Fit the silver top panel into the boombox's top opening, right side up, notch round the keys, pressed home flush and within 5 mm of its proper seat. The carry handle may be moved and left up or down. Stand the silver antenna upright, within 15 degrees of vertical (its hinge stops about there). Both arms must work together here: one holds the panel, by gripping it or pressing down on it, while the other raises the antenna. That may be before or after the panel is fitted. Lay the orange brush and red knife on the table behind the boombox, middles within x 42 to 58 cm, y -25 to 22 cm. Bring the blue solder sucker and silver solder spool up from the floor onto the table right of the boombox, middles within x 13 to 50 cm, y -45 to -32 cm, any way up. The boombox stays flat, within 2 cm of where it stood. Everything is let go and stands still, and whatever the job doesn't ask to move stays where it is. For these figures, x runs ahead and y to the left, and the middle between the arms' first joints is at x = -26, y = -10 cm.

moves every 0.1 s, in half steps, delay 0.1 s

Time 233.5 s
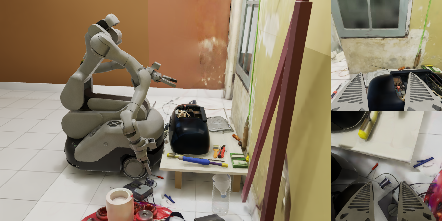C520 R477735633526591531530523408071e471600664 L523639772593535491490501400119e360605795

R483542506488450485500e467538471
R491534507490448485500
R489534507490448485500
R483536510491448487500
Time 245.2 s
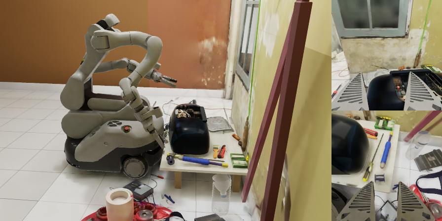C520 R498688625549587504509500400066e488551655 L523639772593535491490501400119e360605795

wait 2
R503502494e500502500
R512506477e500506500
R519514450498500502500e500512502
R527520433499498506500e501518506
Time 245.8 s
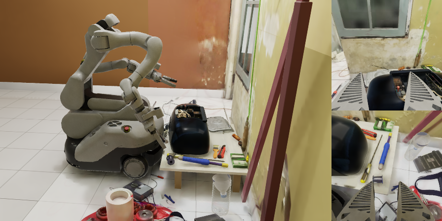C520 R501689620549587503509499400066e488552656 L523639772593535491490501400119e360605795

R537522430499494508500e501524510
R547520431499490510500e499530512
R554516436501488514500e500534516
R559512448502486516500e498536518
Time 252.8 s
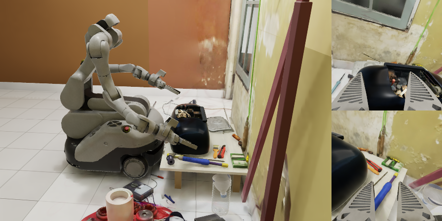C520 R541692626582552525538484409066e432627677 L530658773588541477488473405119e376605818

L551516567485490508500e559484562
L556506576485488508500e558480558
L559498584485486506500e558476552
L561488584486486503500e553474549
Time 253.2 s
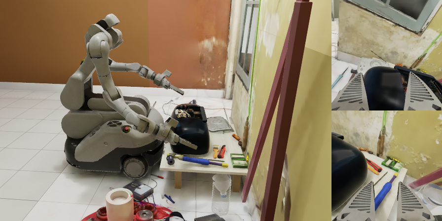C520 R541692626582552525538484409066e432627677 L540661787587544479498460408119e386601829

L559480584486486503500e551474543
L557472578488486503500e546474535
L550472569490486503500e539476528
L542472556492490501500e533480523
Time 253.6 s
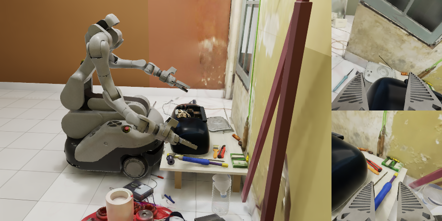C520 R541692626582552525538484409066e432627677 L550657802588545484508452413119e395596836

L533476543494492499500e524484516
L521484526496494500500e515490510
L509492511e507494505
L502496504
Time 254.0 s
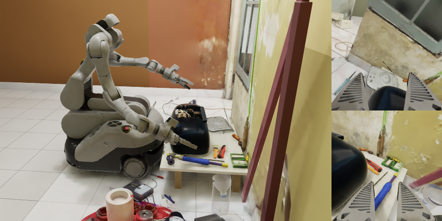C520 R541692626582552525538484409066e432627677 L555654808588545486512449415119e399594839

hold
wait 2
L516528502488492503485
L530558503477486508485
L543568508471482511477
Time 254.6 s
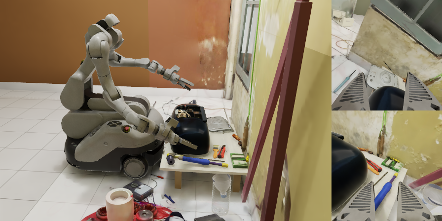C520 R541692626582552525538484409066e432627677 L557661808587547486517444419102e402597838

L547562509471480509485
L547564507471480509476
L547566505471480511486
L547570503473480509477
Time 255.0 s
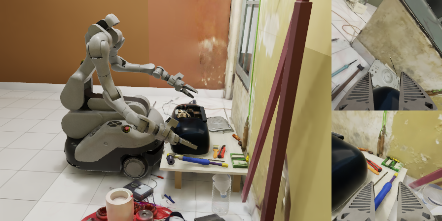C520 R541692626582552525538484409066e432627677 L564675809585552488533431435070e411606832

L544572497473482509486
L541578490473484507491
L543578485474486505500
L540586480476488505500
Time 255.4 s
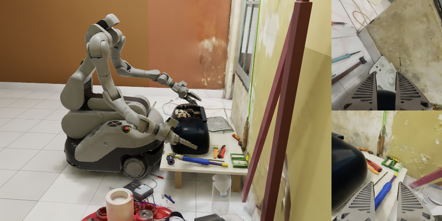C520 R541692626582552525538484409066e432627677 L571692808583555487543423453054e422613826

L540588476476488503500
L539592474476488503500
L539594472478488502500
L526554481488494501500
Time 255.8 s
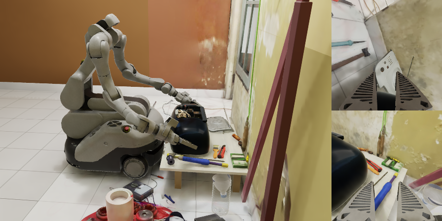C520 R541692626582552525538484409066e432627677 L578712803582555485549418469054e433618819

L515512490
L508496497
L502500496
L500500496
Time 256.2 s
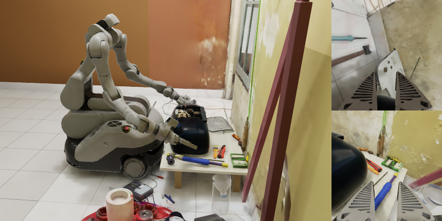C520 R541692626582552525538484409066e432627677 L579713803583554485549418471054e441618815

L500500496
L500502496
L500502496
L500502496
L500500496
L500500496
L500500496
L500502496
L500502496
L509520493
L521538490
L533536488
L539526492
L535518492
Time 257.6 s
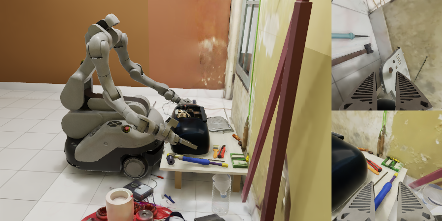C520 R541692626582552525538484409066e432627677 L583721802582555485549418471054e450616812

L531512491
L521504492500500498460
L513496493498500498460
L503502494500500500463
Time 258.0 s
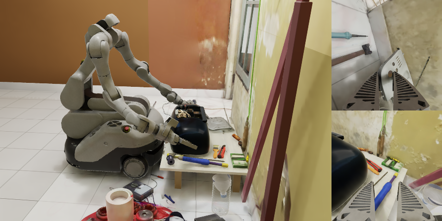C520 R541692626582552525538484409066e432627677 L588722801583553485548417472035e460612809

L497506494502502502465
L496506496502502502466
L496506496502502502466
L496508496
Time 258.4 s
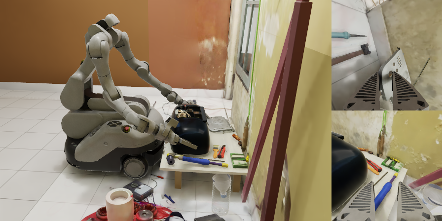C520 R541692626582552525538484409066e432627677 L588722801583553485548417472035e461612809

L496508496
L496506496
L495506494
L494508497
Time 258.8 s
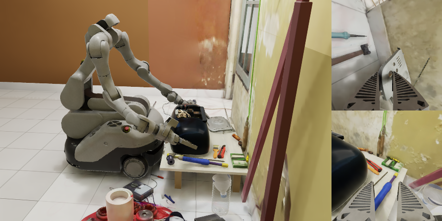C520 R541692626582552525538484409066e432627677 L588722801583553485548417472035e461612809

L494508497
L494508497
L494508497
L494508497
L494498497498500502490
L494488497
L494476497494502499490
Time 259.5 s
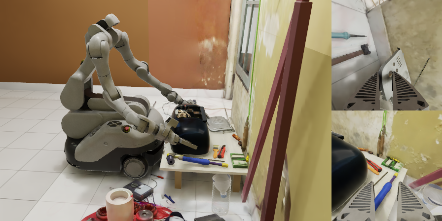C520 R541692626582552525538484409066e432627677 L588721801583554485549417472034e458613810

L496472500492502497490
L498468504487500495468
L503464506487498495471
L507464505485498494473
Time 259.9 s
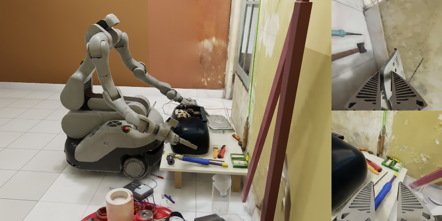C520 R541692626582552525538484409066e432627677 L588714801585550481546414479026e454614813

L509464505483500494475
L513462505481500494476
L519456506481498492478
L517450506479498490480
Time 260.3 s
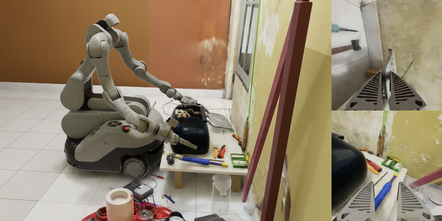C520 R541692626582552525538484409066e432627677 L589708801587544475542410489019e454612815

L511444507477498490482
L505440508485498494483
L498440504496498496486
L486438499500500498487
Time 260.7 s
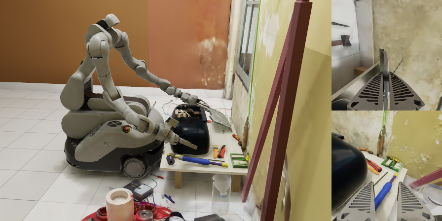C520 R541692626582552525538484409066e432627677 L591696802589537472538408499013e451612817

L482434498500500500487
L488458497500500500487
L496484496
hold
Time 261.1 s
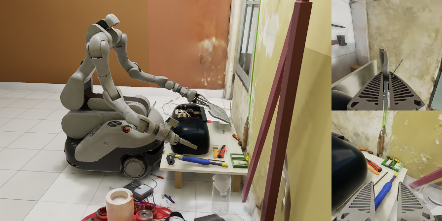C520 R541692626582552525538484409066e432627677 L588689802588538472539408498013e440616819

L504492502
L504492502
L504492502
L504492502
L504492504
L504494502
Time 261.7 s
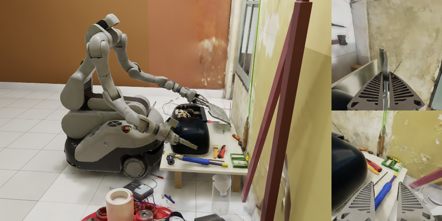C520 R541692626582552525538484409066e432627677 L588688802588538472539408498013e438616819

L504496502
L502496502
L502496502
L502496500
L504494500
L504494502
L502496502
L502496502
L502496502
L502496502
L496448498
L490400497
L481382490
L477388488
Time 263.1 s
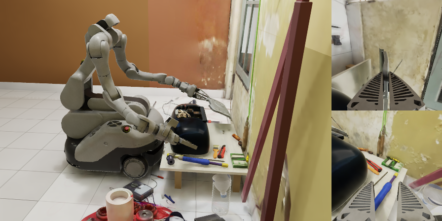C520 R541692626582552525538484409066e432627677 L587672802589537472538408499013e431617820

L477388488
L476390486
L467406475
L460420468498502500490
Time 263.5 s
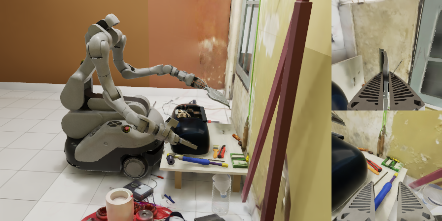C520 R541692626582552525538484409066e432627677 L582649800589537472538408499013e422618820

L447446451496502502490
L437462440496502504490
L424484424496504504490
L415496419496504504490
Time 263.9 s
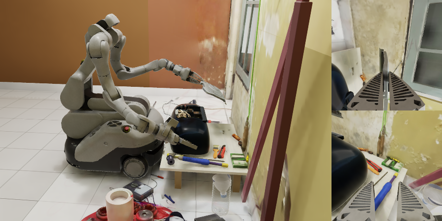C520 R541692626582552525538484409066e432627677 L571640788588538470540408500013e412620816

L410508413497504506490
L410512413497502506490
L409510415497502506490e421490480
L409510415497504506490e424484486
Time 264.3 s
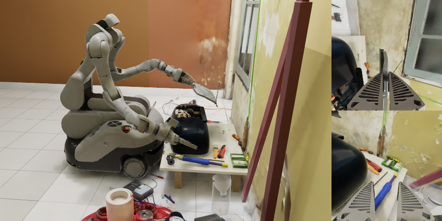C520 R541692626582552525538484409066e432627677 L554640770585540466543410502013e398621810

L416516426499502506490
L425520434498502504490
L434530447
L441540456
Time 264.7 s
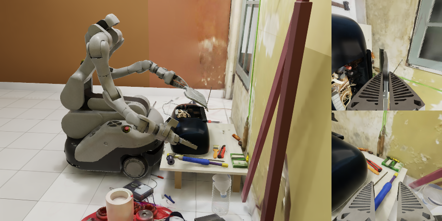C520 R541692626582552525538484409066e432627677 L539643757584541464545411502013e385619807

L463528476
L485512492
hold
hold
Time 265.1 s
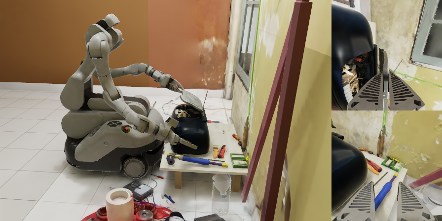C520 R541692626582552525538484409066e432627677 L534647754584542464545411503013e380617804

hold
L500518498
L502534496
L500546498
L500546498
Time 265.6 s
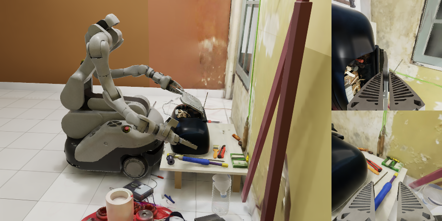C520 R541692626582552525538484409066e432627677 L535652754584541464545411502013e380617804

L498544498
L498540498
L498530498
L500524498
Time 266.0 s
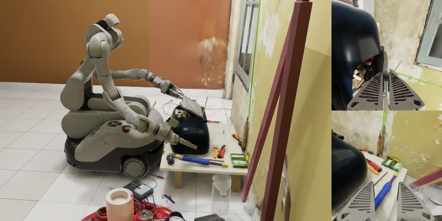C520 R541692626582552525538484409066e432627677 L535659754584541464545411502013e380617804

L500512498
L500504498
hold
hold
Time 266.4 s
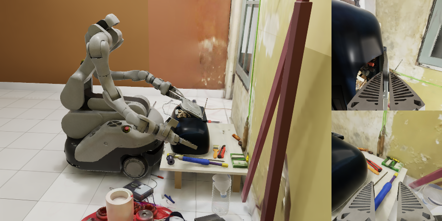C520 R541692626582552525538484409066e432627677 L535661753584542464545411502013e380617804

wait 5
L502502500500500504490
L502504500
L500502500498500504514
L496504500498500502506
L494506503498500502514
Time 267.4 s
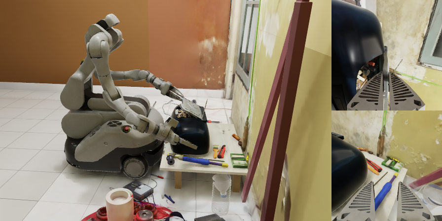C520 R541692626582552525538484409066e432627677 L535661753583543464547412501020e381618804

L494510503498498504508
L492514505498498504516
L492514505500498504512
L492518503500500504513
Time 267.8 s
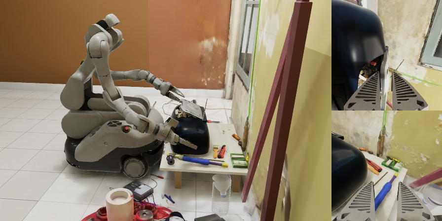C520 R541692626582552525538484409066e432627677 L534663753582544464548412502036e381617804

L490522503500500504508
L490524503
L488524503498500504500
L483518506
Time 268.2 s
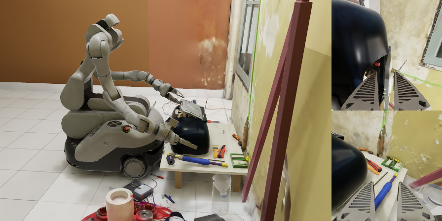C520 R541692626582552525538484409066e432627677 L532666753581546464549413502043e380617804

L479510510
L477504512
L475502511
L475502511
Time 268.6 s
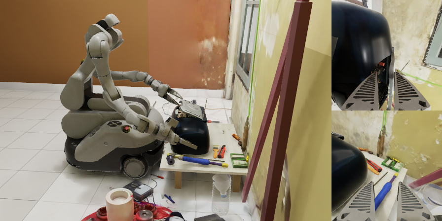C520 R541692626582552525538484409066e432627677 L529667755581546464550413502043e377615805

L475502513
L471496515
L467490516
L477494510
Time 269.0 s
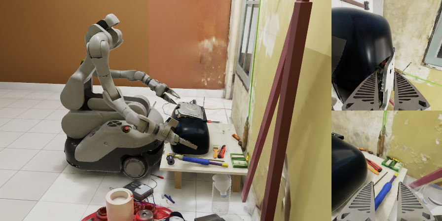C520 R541692626582552525538484409066e432627677 L524666757581546464550413502043e373612806

L488500505
hold
hold
hold
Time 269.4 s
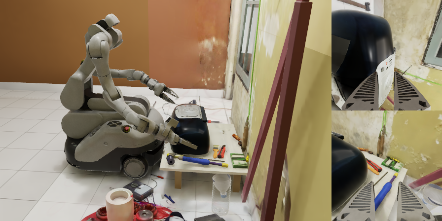C520 R541692626582552525538484409066e432627677 L523666758581546464550414502043e371610806

hold
hold
R488458521501492508500 L514496476508500503471
R476418543501484514500 L525492455515502506471
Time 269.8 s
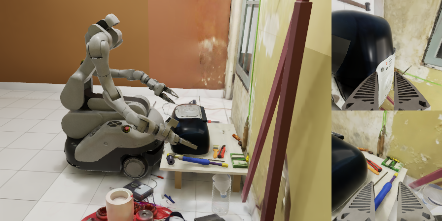C520 R540690628580554528541486410066e428628675 L522667756580548464552414500029e373612805

R475394549502482516500e391534441 L540490443521502506480
R454410539502484520500e375536385 L546496445525502507500
R449426532498484522500 L548498445525502507490
R460424536496482519500 L549496449525502505492
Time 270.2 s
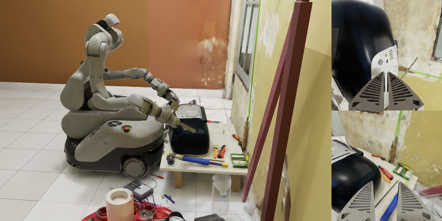C520 R536668640569560540554493416066e416631662 L529667744575559471557420484000e383620800

R479426548497478512500e475484376 L539510468516500502500
R488438556495478509500e497478392 L529524487506500501500
R503452562494478505500 L514524499
R514458573496476498500 L506512499
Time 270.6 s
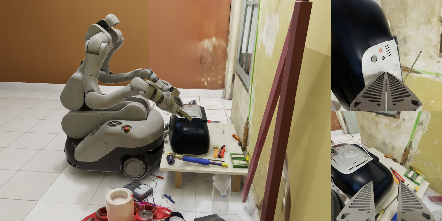C520 R533656652558565549567496426066e412629644 L534671739574563475559422478000e392625796

R525470588497474494500 L502506498
R532480597497472490500e533486474 L500506498
R541490600497472488494e533486474 L500506500
R544500590495472486494 L500506500
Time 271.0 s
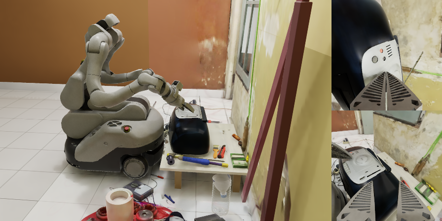C520 R539653672551564558579492440063e419627640 L534672739574563474559422478000e393626796

R546498596497472486494 L500508500
R547496600497472486500 L500508500
R549496601497472486500e558484494 L500508500
R551496599496472484500e561478489 L498510500
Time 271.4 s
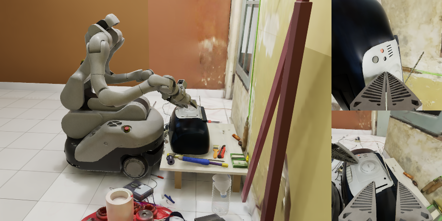C520 R546655693543561567589484457057e428625641 L534672739574562474558422478000e392626796

R550496589496474484500 L494510503
R550494595498474484500 L492512503
R551492603498472484493 L490512503
R551492603496472484493e582468530 L490514505
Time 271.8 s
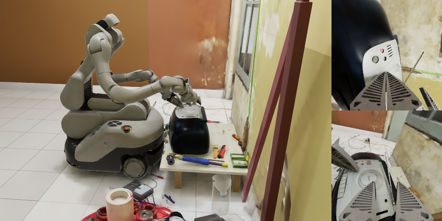C520 R555657713535559573594475476053e440622643 L534672739574561474558421479000e392625796

R535488561499484490500e554476512 L492514505
R522482516501496494500 L492514505
R506490501 L492514505
R502494502 L492514505
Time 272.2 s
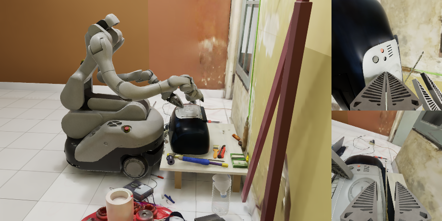C520 R559656720532559574594471482050e447619646 L534672739575561474557421479000e392625796

R502496502 L492514505
R500496502 L492514505
R500496502 L492514505
R500494502 L492514505
R500494502 L492514505
R500496502 L492514505
R502496502 L494512505
R502496502 L492514505
R500496502 L492514505
R500496502 L492514505
R500496502 L492514505
R510510523500500500495 L494512505
R519524542500500500495 L494512505
R521526548500498500495 L492514505
R521520542500498498495 L492514505
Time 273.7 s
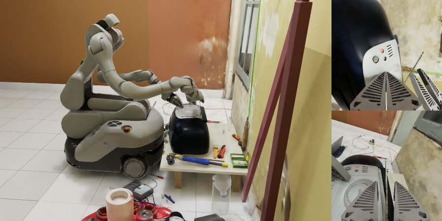C520 R561661726532559574594472482044e449619649 L534672739575561474557421479000e392625796

R518516534500500498495 L492514505
R514516533502500498495 L494514505
R508508521500498498495e510494503 L494512505
R505502510500498498495e507494493 L492514505
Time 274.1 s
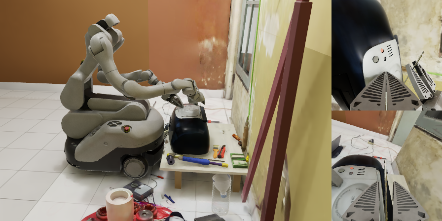C520 R563665732532559575594471482035e451618653 L534672739575561474557421479000e392625796

R506494499500500498495 L492514505
R502496500500500500495 L492514505
R500496502500500500495 L494514505
R500496502500500500495 L494512505
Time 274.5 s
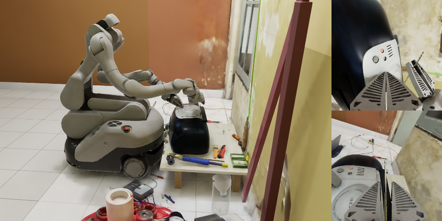C520 R564664731532559574594471482027e452618652 L534672739575561474557421479000e392625796

R500496502500500500495 L492512505
R500498502500500500495 L492514505
R500498502500500500495 L494514505
R500498502500500500495 L494512505
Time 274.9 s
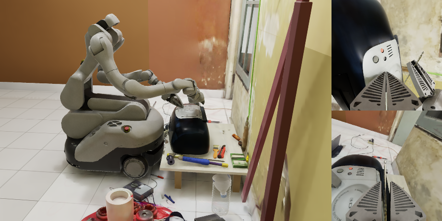C520 R564664731532559574594471482019e452618652 L534672739575561474557421479000e392625796

R500498502500500500495 L494512505
R498498502502498500495 L494514505
R498498502502498500495 L494514505
R500498502500500500495 L494512505
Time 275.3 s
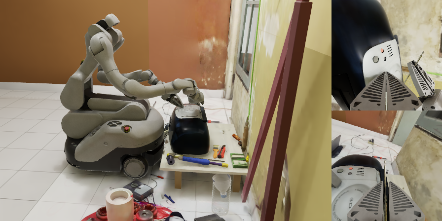C520 R564665731532558575594471482011e452618652 L534672739575561474557421479000e392625796

R500496502500500500495 L494512505
R500496502500500500495 L494514505
R500498502500500498495 L494514505
R500498502500500498495 L494512505
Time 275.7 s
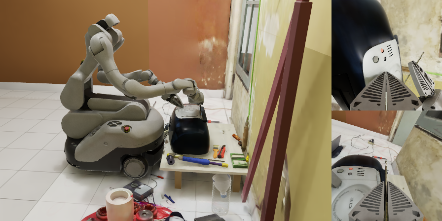C520 R564664731532558574594471482005e452618652 L534672739575561474557421479000e392625796

R499476488508504503495 L494512505
R497452474515506506508 L494514505
R496444462519508508500 L494514505
R495448456519510508500 L494514505
